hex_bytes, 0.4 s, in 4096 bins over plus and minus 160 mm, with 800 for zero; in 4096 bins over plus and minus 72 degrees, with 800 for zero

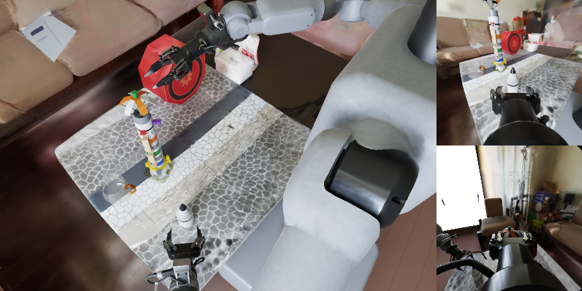R -185 545 612, -80 33 -50, -53 0 85, 56. L -107 901 311, -10 49 87, 99 1 11, 80. Camera 992, 0 82 58, 100 0 0

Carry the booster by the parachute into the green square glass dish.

84D7FD6A28008008005CD80080080080080080015E
